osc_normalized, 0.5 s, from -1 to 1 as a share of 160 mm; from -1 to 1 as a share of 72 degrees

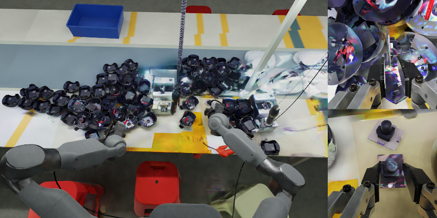R 699 -227 26, 63 -9 -77, -14 -99 0, 32. L 537 345 60, 57 30 -77, -20 -85 -49, 16. Camera 64 43 1148, 49 1 -87, 3 -100 0

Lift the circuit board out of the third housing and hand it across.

[-0.134, -0.005, 0.305, 0.044, -0.017, 0.002, 0.36, 0.011, -0.008, -0.004, 0.000, -0.003, -0.001, 1.00]
